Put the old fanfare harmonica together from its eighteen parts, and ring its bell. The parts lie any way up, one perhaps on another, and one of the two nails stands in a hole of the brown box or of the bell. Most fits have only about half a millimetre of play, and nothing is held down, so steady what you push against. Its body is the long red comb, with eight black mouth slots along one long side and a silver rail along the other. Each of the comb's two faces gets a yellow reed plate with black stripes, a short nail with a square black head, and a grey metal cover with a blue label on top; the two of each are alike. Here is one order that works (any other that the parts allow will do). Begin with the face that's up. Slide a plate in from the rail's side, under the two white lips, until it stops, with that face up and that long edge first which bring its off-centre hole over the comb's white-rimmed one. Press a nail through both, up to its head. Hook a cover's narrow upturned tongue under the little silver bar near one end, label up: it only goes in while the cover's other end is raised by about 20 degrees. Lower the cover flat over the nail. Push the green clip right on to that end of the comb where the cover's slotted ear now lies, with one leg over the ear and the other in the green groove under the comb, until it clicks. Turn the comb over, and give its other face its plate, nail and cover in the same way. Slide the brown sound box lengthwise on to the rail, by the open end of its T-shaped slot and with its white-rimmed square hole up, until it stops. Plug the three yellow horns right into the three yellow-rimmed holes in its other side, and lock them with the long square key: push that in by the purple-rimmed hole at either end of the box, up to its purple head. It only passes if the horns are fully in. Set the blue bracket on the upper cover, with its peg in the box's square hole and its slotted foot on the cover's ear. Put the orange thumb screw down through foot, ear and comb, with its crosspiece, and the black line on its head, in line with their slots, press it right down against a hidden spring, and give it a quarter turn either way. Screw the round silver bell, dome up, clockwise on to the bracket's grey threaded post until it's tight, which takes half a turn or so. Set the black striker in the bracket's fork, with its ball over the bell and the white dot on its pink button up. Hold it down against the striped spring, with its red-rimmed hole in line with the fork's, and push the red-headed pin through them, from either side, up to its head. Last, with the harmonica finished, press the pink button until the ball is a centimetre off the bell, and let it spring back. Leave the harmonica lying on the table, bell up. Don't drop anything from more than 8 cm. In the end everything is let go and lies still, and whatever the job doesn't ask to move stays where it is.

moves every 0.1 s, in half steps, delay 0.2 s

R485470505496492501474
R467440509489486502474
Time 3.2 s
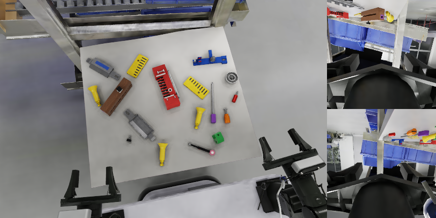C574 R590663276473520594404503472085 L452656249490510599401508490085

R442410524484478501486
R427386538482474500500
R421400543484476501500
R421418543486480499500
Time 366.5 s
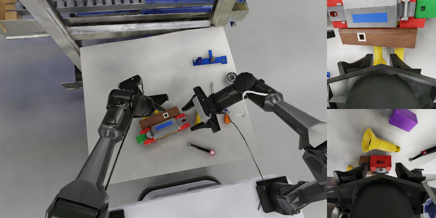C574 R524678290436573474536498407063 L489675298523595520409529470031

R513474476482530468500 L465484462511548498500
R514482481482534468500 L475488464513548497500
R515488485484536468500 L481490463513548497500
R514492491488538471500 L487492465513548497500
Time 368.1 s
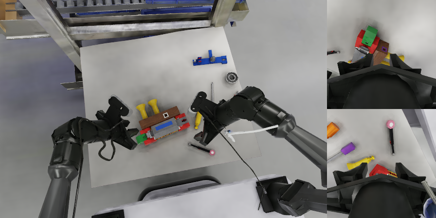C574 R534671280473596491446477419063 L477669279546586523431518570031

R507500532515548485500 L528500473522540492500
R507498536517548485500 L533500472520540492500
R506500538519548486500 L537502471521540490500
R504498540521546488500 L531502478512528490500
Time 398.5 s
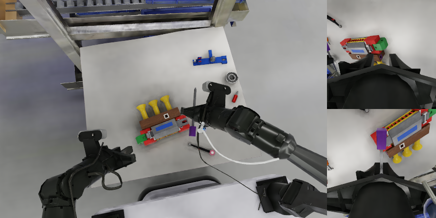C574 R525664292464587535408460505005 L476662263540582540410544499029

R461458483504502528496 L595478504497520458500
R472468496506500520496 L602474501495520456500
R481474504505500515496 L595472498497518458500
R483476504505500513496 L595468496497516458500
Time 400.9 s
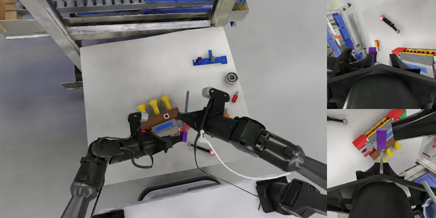C574 R519658288451579537416446505006 L512659270581554524443581511029

L504492489
L501500494
hold
hold
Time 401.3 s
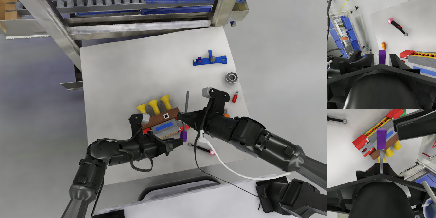C574 R519658288452579537416446505006 L513656268583550522446583513029

hold
L505514505
L512524511497498503500
L518528512
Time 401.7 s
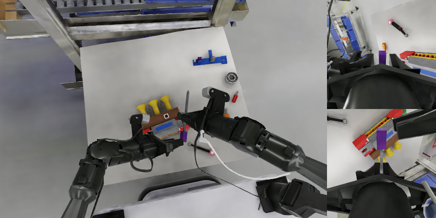C574 R519658288452579537416446505006 L513656268584550522446584512029

L520530512
L514522509
L514516509
L514512511
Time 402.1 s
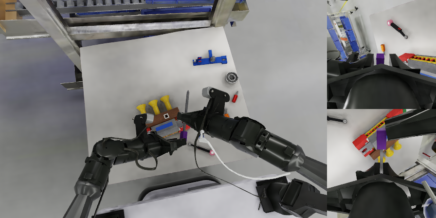C574 R519658288452579537416446505006 L516659269583551521446583510029

L514512511
L514508509502502500500
L517504508
L519500508506504499500
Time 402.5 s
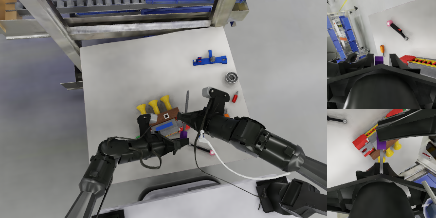C574 R519658288452579537416446505006 L518661269583551521446584509029

L515498507508502500500
L508496510508502502500
L504496509
L502498509
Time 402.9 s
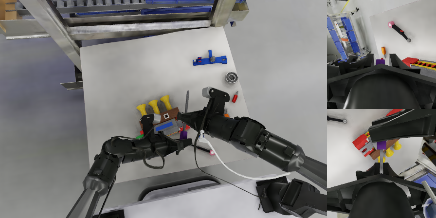C574 R519658288452579537416446505006 L520661269584550521447584511029

L502498509
L500498508
L501498506
hold
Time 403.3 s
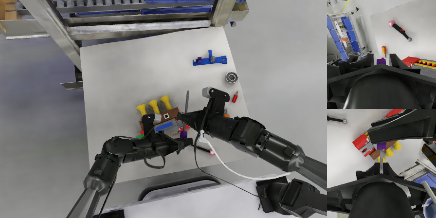C574 R519658288452579537416446505006 L521661270584550521447584511029

hold
L500502500500500500472
L500502500500500500472
L498502500500500500485
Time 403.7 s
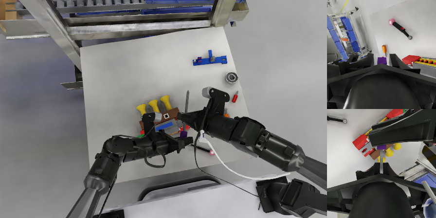C574 R519658288451579537416446505006 L521661270584551521446583512016

L500502500500500500485
L500502500500500500485
hold
R500500500500500500514
R500500500500500500509
R500500500500500500506
hold
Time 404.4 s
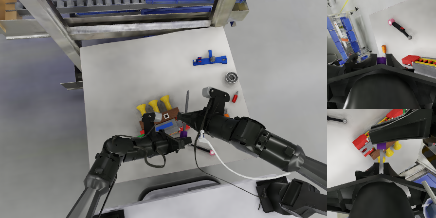C574 R519658288451579537416446505015 L521661270583551521446583513016

hold
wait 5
R515478489498500500540 L491500504502500502490
R531456478498502500540 L482502508505500503490
R531460478496502499534 L482502508505500503490
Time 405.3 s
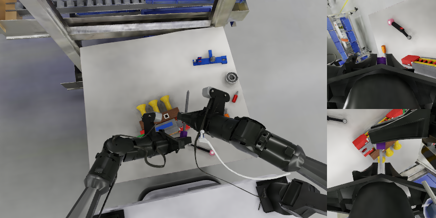C574 R519657288451579538416446505028 L521661270583551521446583513016

R527486487484512499515 L479502510509502506490
R523512499472522498505 L478504510510504508490
R520530502462530498500 L471504510512506511490
R517540508458532497500 L464504515516506512490
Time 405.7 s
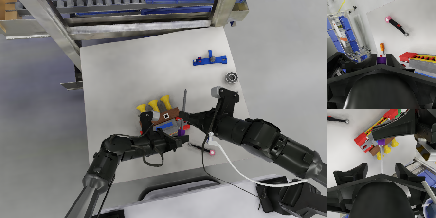C574 R523650286451579537417445510062 L518662272582552523444582515016

R512550509456532495500 L451506520521508517490
R511554506456532495500 L438508524526512522490
R509554504456532495500 L425512525531516529490
R509552504456532497500 L417516523532518533490
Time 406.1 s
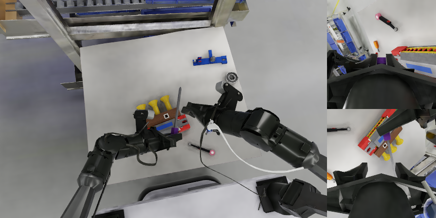C574 R524654288456585529422448534062 L511664274579557525438575523016

R508542500466524497500 L439512516523514525490
R509542496464524496500 L436516513521516525490
R507544495460526496500 L428518513522520529490
R508540493466520495500 L440514512519516525490
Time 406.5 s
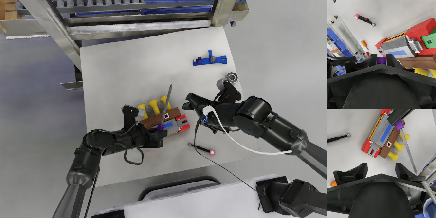C574 R525658290460589523428454552062 L500667277572564527431562537016

R508542491464522494500 L434518511519518527490
R508544490460524496500 L427522509518520530490
R508538490466520497500 L439518507515516526490
R509540488462522496500 L432520504515518528490
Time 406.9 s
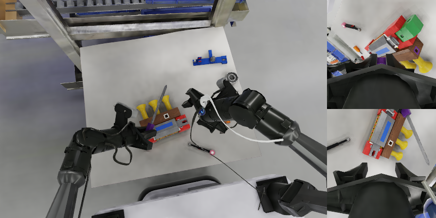C574 R525662292462591515436462567062 L490669278566570527428548550016

R509542486460524496500 L424524502514520532490
R508536483464518496500 L436520503511516525490
R508540481460520496500 L431522500510520529490
R508542481456522495500 L421524497512522531490
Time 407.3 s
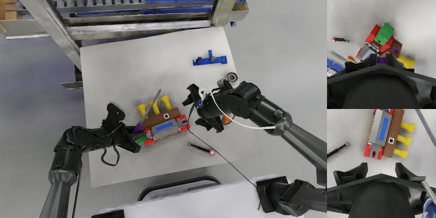C574 R525667293463593508445471578062 L480672278558577526428534560016

R509536479462518496500 L435520498509518526490
R507540475458520495500 L429522495508520528490
R506544473454522496500 L420524491505524532490
R506538471460518496500 L434520494505520526490
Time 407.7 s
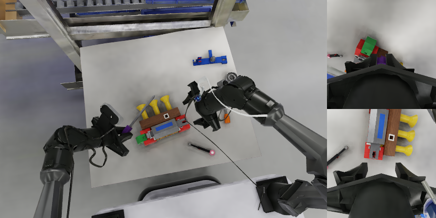C574 R525671294464593501453481586062 L471674277551583524432523569016

R506540462462512494500 L426520490504524529490
R501540457466508495500 L423522486504526531490
R503534458470504496500 L433518490502522527490
R502528460474502497500 L435518488501522525490
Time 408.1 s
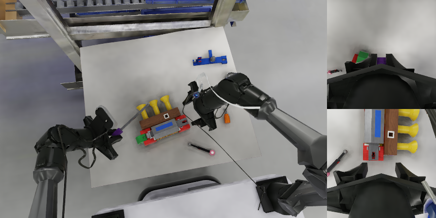C574 R524676294464593493461492592062 L461677275542588520439512579016

R504524460478500497500 L439516487499520522490
R504524460478500497500 L439516487499520522490
R504522462480500498500 L449514489498516520490
R504518464480500498500 L455514490498516518490
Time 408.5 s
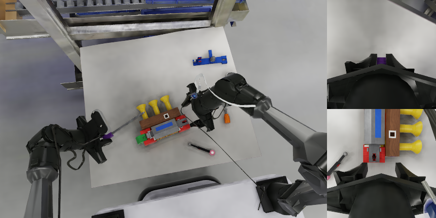C574 R524679294465593491462495592062 L454679272536592515448506585016

R506514464482498496500 L459512491499514516490
R506514464482498496500 L461512492497514516490
R506514464482500498500 L463512492497512516490
R506514464482500498500 L465512492497512514490
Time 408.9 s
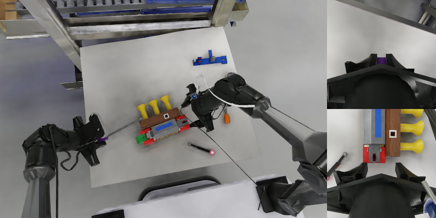C574 R524679294464593491463495593062 L450680271531594512455504589016

R505512468482498496500 L465510492497512514490
R506512473486498497500 L464510494499512514490
R505510478491498496500 L468508495499508512490
R505508485493498496500 L474508497498504510490
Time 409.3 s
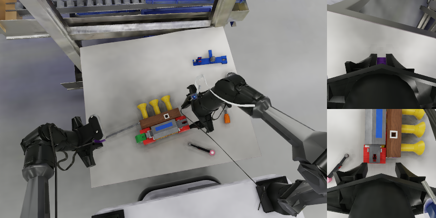C574 R523679292464592487464499593062 L447680270529595509460503592016

R504506489495498497500 L478508499498502508490
R504506493 L480506500498500508490
R503504497 L480506500498500508490
R502504498 L480506500498500508490
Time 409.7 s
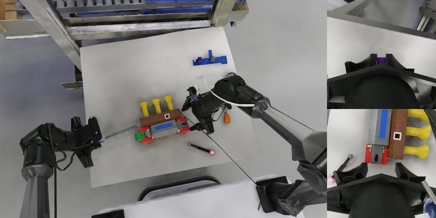C574 R524680290464592485463501593062 L446681270528596509462503592016

R502504498 L484506501501500506490
L490504500
L493502503
R498494508 L496500501
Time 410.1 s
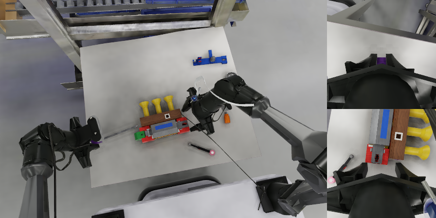C574 R524681289466592483463504593062 L444681269525596508462502592016

R496484511505500503500
R496484509505500503500
R496486509505500503500
R496488507
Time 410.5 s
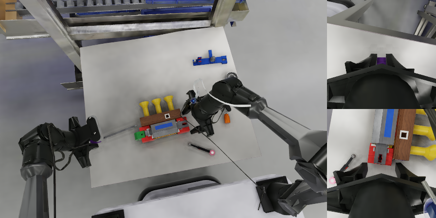C574 R524682288466592482462505593062 L444681269525597509462502592016

R499490506
R499490506
R499492504
R499494504
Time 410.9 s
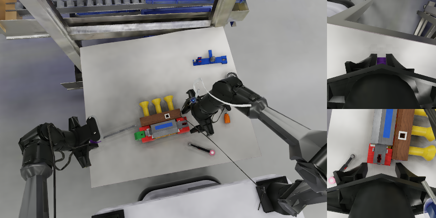C574 R524682289466592482462504592062 L444681270525597509462501592016

R499498504
hold
hold
R508502500 L502506509498506500490
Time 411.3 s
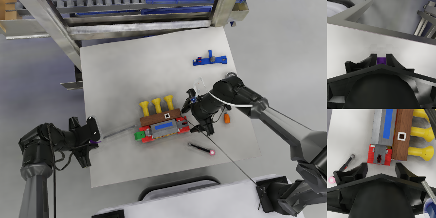C574 R524681289466592483462503592062 L444681269525597509462502592016

R516502499497500497500 L506512520498510500490
R517504497498506498500 L506514528500512500490
R511506494498510498500 L505514532502512500490
R508508493498510498500 L505508526502510500490
R504510491498512500500 L505504524500510500490
R503514488498514500500 L505502524500512500490
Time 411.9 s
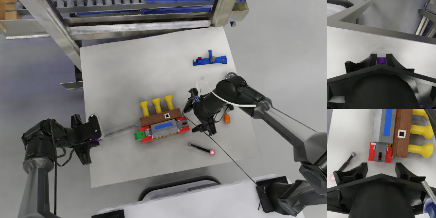C574 R526680289465592484464503593062 L444684272525597507466502594016

R503514488498510500500 L506500520500512498490
R502512490498510500500 L505500515498510498490
R502512492498510500500 L501500515498510500490
R502512492498512500500 L500500518500508500490
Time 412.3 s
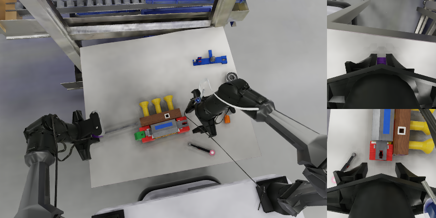C574 R527681289465593486469502595062 L443685275525597507470502595016

R500512492498510500500 L501498515500508500490
R499510494498506500500 L504498509500506500490
R499510494 L505496505
R499510494 L505496503
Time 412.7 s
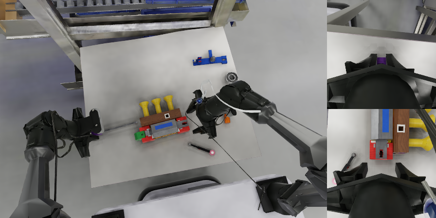C574 R527681289464593488473502596062 L443685277525597506471501596016

R497510493 L505496503
R497508495 L505496503
R498504498 L506498501
R498504498 L504498501
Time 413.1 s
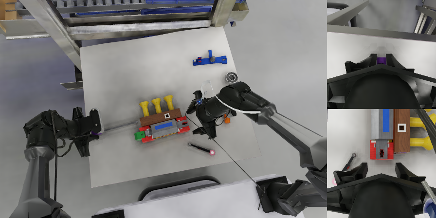C574 R527681288464593488474502596062 L443685278525597506472501596016

hold
hold
hold
hold
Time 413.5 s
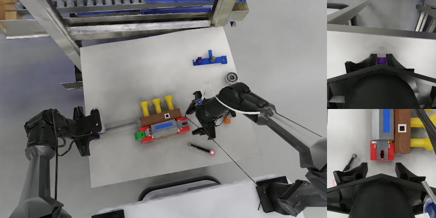C574 R527682288464592488474503597062 L443685278526597506473501596016

R496508501
R491514502
R489516504498502498500
R487518501
R485514501
R487508503
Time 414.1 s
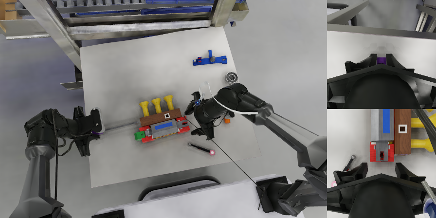C574 R526684287465593487474504597062 L443685278526597506473501596016

R487506503502498500500
R487504501
R491502502
R493502503
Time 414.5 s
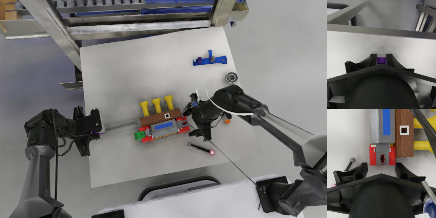C574 R524685287465593487475504597062 L443685278526597506473501596016

R495500505
R497500505
R497500503
R497500505
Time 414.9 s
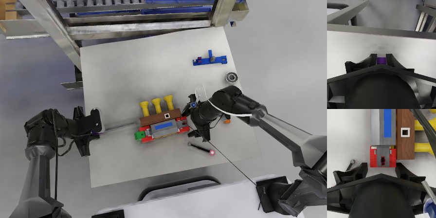C574 R524685286465593487474504597062 L443685278526597506473501596016

R497500503
hold
hold
R500500502502500502460
R500500502502500502460
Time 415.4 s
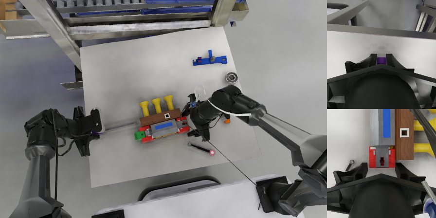C574 R523685287465593487474504597062 L443685278526597506473501596016

R500500500500498500460
R500500498500498500460
R500500498500498500460
hold
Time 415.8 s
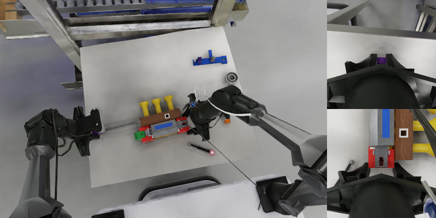C574 R523685287465593487474503597050 L443685278526597506473501596016

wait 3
L504502499
L508506500
L506506499
L504504499
L502504498
L500504500
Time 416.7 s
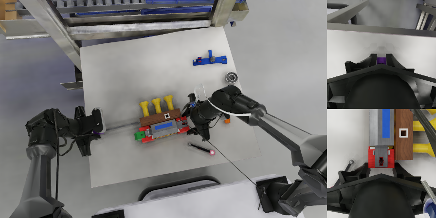C574 R523685287465593488474503596050 L444685278526597505474501597016

L500504498
L500504498
L500504498
hold
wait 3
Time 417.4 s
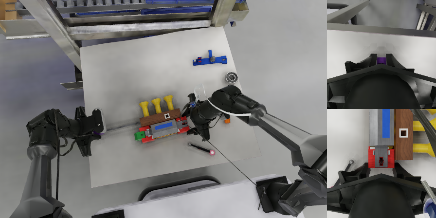C574 R523685287465593488474503596050 L444685278525597505474501597016

hold
L503498503
L507496506
L509494506
L511494504
L511494504
L511492506504500501490
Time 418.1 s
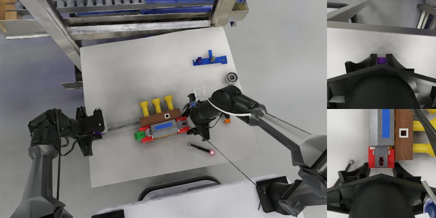C574 R523685287465593488474503596050 L446685278526597505474502596016

L505496503
L502502500500500500490
L502502500
hold
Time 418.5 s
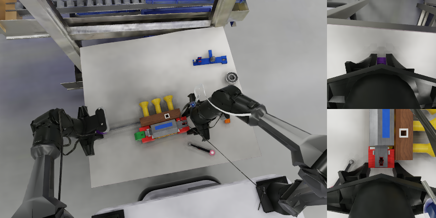C574 R523685287465593488474503596050 L447685278525597506473501596016

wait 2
L505500503
L509498506
L511498506
L513498505
L515498505
